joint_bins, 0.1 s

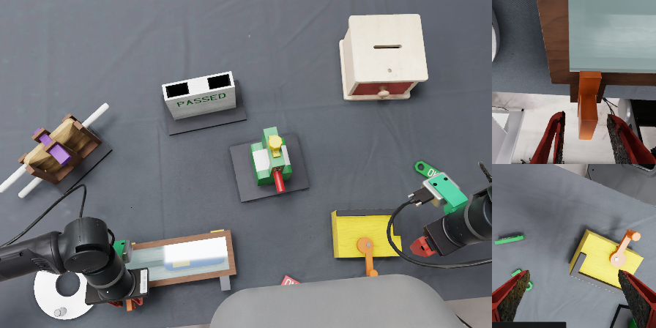R joints 40 119 -24 2 -91 77, 208 -271 187, -8 0 -100, -32 95 3, 98. L joints -12 120 -40 6 88 -81, 158 293 71, -43 -1 -90, 2 -100 1, 31. Camera 211 64 921, 22 -3 -98, -12 -99 0

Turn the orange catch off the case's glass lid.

128 128 128 128 128 128 255 128 128 129 128 129 128 68
